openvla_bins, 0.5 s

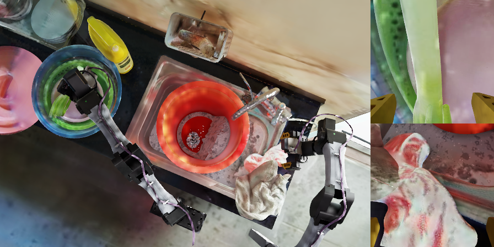R 385 109 1459, -71 15 69, 2 -97 24, 93. L -429 -120 1408, -58 -16 80, 68 45 58, 66. Camera 1675, 0 -14 -99

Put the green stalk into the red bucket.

125 131 140 127 127 126 255 121 125 138 128 128 129 185
